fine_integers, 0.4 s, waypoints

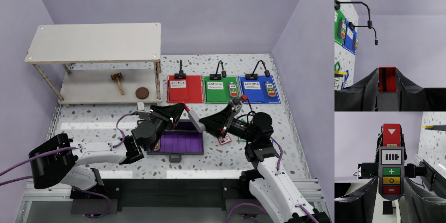R 182 -114 252, 46 89 -2, 0 -3 -100, 40. L 249 -37 250, 88 -47 0, 0 2 100, 29. Camera -176 -5 964, 49 2 -87, 0 -100 -2
18213,-11362,25172,-15631,3671,-3796,3994,24868,-3720,24960,13891,8502,8331,2883

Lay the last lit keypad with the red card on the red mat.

18506,-11428,25191,-15616,3804,-3930,0,21810,-5311,24968,14258,7511,7362,0
